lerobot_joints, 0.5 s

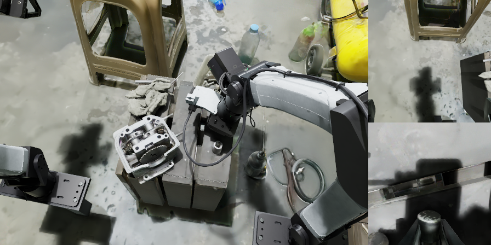R joints 40 97 57 -39 -9 -38, 231 -79 28, 4 24 -97, 98 -19 0, 19. L joints 13 76 97 -84 5 11, 272 354 301, 47 1 -88, 0 -100 -1, 98. Camera -106 -61 701, 44 9 -90, 19 -98 0
{"right_j1.pos": 40.4, "right_j2.pos": 97.2, "right_j3.pos": 57.1, "right_j4.pos": -38.7, "right_j5.pos": -8.8, "right_j6.pos": -37.7, "right_grip.pos": 19, "left_j1.pos": 12.6, "left_j2.pos": 76.2, "left_j3.pos": 97.5, "left_j4.pos": -83.7, "left_j5.pos": 5.5, "left_j6.pos": 11.3, "left_grip.pos": 100}

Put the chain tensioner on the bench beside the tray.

{"right_j1.pos": 40.5, "right_j2.pos": 97.3, "right_j3.pos": 55.9, "right_j4.pos": -37.7, "right_j5.pos": -8.4, "right_j6.pos": -37.0, "right_grip.pos": 34, "left_j1.pos": 12.6, "left_j2.pos": 76.2, "left_j3.pos": 97.5, "left_j4.pos": -83.7, "left_j5.pos": 5.5, "left_j6.pos": 11.3, "left_grip.pos": 100}
